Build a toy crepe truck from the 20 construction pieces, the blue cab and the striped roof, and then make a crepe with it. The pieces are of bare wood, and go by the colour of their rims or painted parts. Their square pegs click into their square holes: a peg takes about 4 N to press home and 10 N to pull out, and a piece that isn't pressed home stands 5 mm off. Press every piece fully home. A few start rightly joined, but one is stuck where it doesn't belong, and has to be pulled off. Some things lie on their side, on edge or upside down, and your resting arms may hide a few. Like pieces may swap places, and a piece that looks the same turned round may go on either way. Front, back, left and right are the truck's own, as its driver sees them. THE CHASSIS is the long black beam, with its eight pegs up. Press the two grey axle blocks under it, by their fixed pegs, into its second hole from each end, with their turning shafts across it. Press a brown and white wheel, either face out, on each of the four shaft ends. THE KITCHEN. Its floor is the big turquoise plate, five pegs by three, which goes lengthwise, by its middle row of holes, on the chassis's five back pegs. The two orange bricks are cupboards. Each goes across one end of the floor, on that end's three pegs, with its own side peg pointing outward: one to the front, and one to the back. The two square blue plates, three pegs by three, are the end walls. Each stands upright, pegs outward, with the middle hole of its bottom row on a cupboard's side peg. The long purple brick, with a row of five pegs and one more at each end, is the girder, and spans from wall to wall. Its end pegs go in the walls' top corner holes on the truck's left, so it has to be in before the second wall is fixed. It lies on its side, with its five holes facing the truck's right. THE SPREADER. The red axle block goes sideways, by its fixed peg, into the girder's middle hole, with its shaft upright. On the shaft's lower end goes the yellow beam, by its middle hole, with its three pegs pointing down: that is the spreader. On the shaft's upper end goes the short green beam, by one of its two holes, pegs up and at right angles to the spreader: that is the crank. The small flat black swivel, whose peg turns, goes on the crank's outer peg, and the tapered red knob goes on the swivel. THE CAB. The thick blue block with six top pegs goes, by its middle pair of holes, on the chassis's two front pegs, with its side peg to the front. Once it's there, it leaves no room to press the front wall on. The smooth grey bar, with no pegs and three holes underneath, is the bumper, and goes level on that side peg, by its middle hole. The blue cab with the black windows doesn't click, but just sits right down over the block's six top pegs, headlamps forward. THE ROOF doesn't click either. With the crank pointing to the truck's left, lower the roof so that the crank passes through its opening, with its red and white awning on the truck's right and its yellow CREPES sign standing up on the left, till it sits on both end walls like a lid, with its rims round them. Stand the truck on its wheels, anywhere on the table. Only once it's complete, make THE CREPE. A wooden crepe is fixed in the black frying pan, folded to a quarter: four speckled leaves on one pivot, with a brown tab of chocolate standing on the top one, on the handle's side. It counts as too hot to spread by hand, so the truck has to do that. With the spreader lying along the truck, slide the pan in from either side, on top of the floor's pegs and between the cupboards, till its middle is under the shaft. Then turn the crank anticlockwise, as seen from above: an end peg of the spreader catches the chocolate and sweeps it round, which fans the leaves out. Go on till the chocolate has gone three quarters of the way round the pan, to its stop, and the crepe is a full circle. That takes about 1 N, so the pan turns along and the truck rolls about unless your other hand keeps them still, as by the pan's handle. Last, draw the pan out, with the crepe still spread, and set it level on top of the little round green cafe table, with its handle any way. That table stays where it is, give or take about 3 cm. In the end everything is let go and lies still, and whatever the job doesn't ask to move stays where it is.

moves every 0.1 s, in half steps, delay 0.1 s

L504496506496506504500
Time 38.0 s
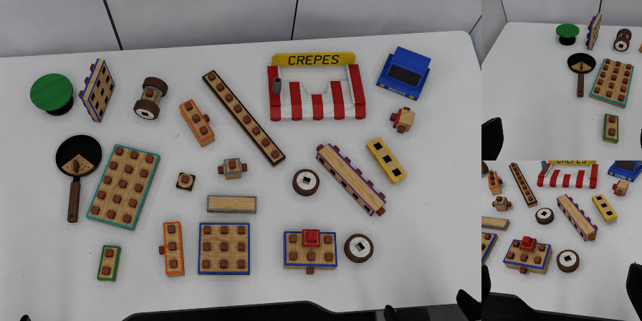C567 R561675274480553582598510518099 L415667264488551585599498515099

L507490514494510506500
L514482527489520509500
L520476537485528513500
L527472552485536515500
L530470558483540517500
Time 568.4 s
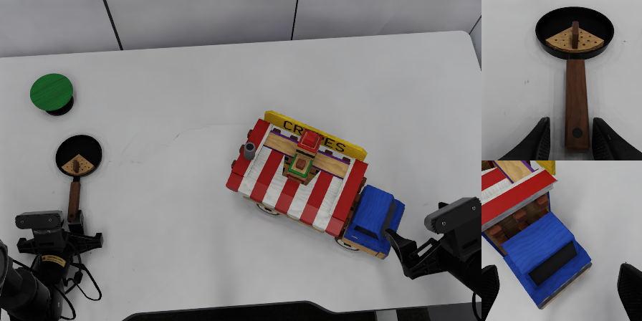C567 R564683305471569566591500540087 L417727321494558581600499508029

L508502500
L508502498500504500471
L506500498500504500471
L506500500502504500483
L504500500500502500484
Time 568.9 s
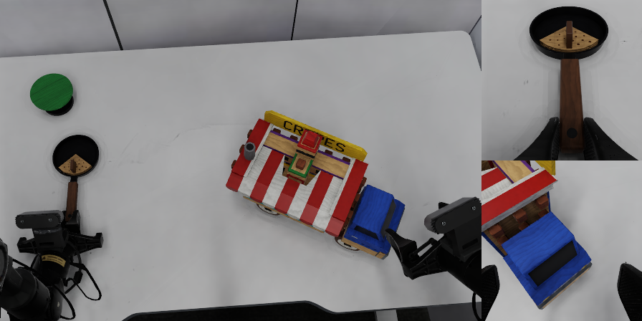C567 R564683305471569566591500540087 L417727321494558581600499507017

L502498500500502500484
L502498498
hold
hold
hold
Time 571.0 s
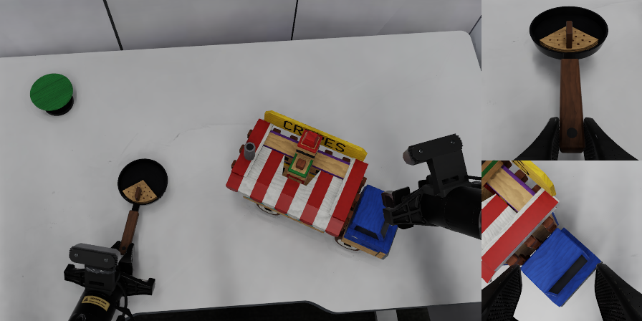C567 R558673315482588545597508524053 L451713299514558580598501482017

R490474527498518494500 L560484466500506496490
R489482523498518492500 L564484462500506496490
R485486523498518492500 L569484458502508498490
R485492519498520492500 L569482458502506498490
R485498517499520490500 L567482460502506498490
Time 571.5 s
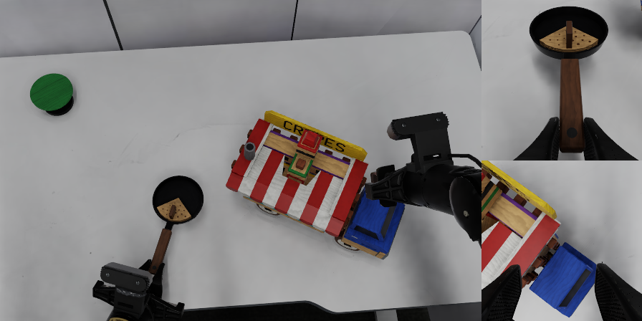C567 R553671319491589544599504512053 L466710290522558578596499474017

R483504515499520490500 L567484460502506500490
R491502511500514492500 L544490475
R489500513504514492500 L546490473502504502490
R483498515506514492500 L552488467502506502490
R477498517506518492500 L565486460502508500490
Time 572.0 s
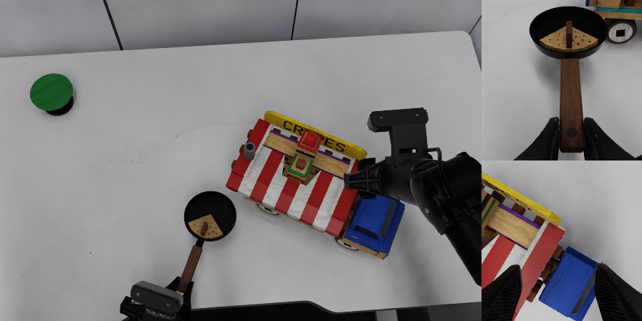C567 R550673321499590544600499503053 L477708283527559577595499468017

R487496513504514492500 L546490473
R485494515508514493500 L546492471502504500490
R479492515510514493500 L554490467502506502490
R471492518514516493500 L567488458502508502490
R481490515510512495500 L546490471
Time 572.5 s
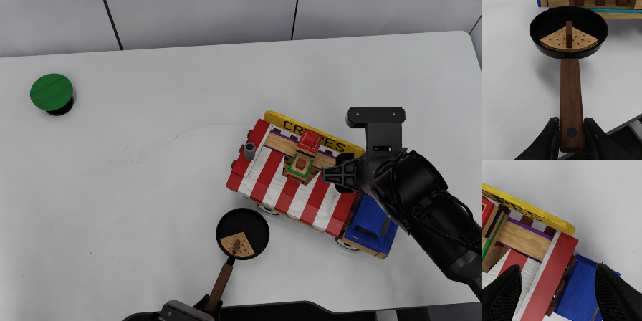C567 R543674323508587548600495493053 L491706274533559574592499460017

R469488516516514497500 L540494496502502500490
R455484519522516497500 L541496519502502500490
R463484516520514497500 L533498520
R465482514520512499500 L521498511
R465480512520510501500 L510500505
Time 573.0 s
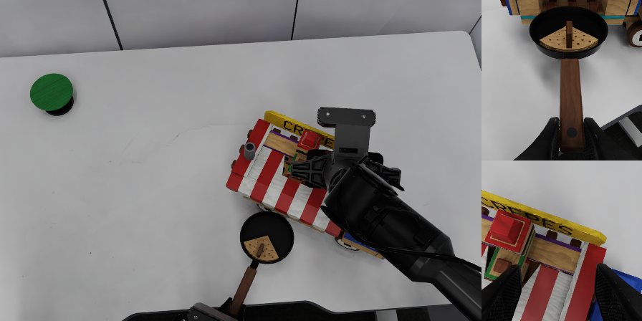C567 R536673325512582555599495485053 L496706275534558574591499459017

R463480512520510501500 L506500502
R469482510520508501500 L506500502
R479482509516506501500 L506500500
R487488511514506501500 L506500500
R491492513510504501500
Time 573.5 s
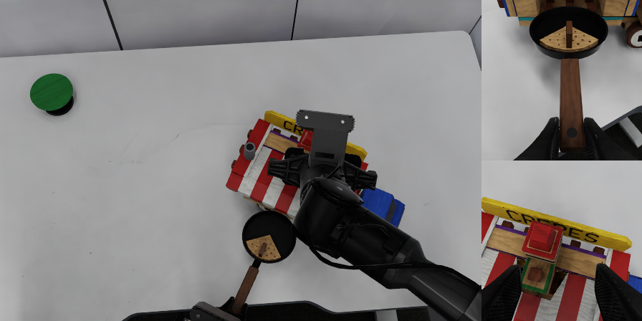C567 R529672326514577563598499480053 L497706276534558574591499459017

R491494515510504501500
R489496515510502501500
R487494517510502501500
R487494515510500501500
R491492513508498500500
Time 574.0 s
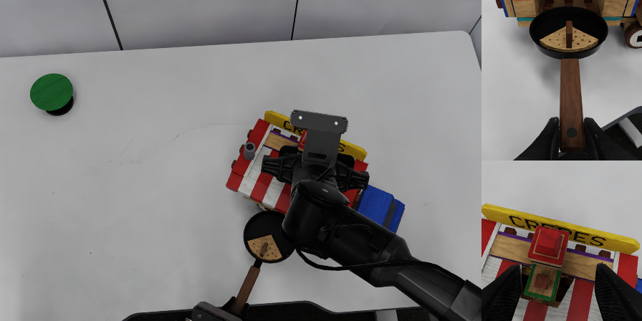C567 R527673328516575564597499478053 L497706276534558574591499459017

R493488510508498500500
R496488508506498500500
R498490508
R498490508
R498490506
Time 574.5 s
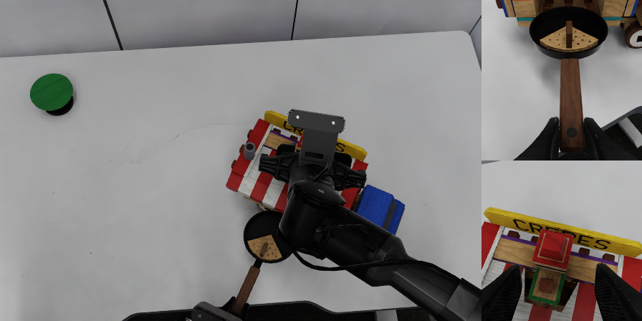C567 R527673328515574566598499478053 L497706276534558574591499459017

R498492504
R500496502
hold
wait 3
R501508510 L504500508
R503518522500498502500 L509500515
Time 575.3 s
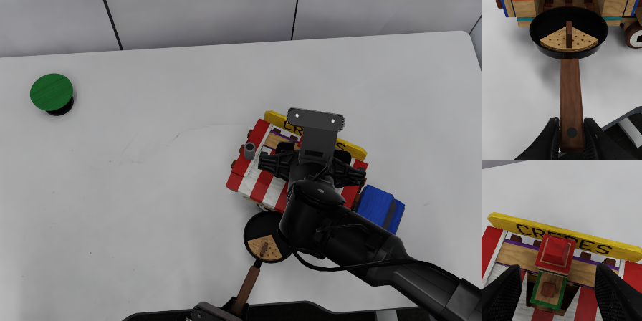C567 R526672330514573567598501479053 L498706276534558574591499459017

R502528528 L516498531
R508536533 L521498541
R510536527 L528498558
R511530521 L532498564
R511522515 L530498560
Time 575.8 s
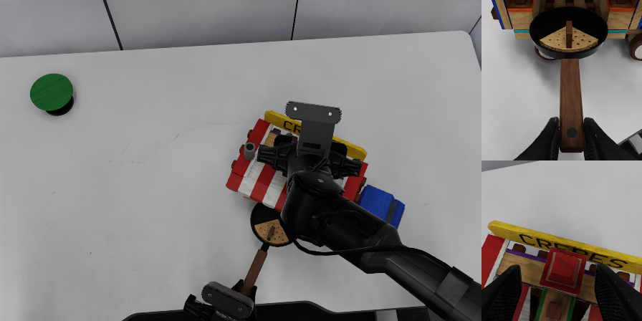C567 R526677335512573568598502480053 L502706286533558574591499459017

R511518511 L527498552
R509516509 L521500543
R510516507 L518500535
R510516507 L514500529
R510514505 L513500523500502498490
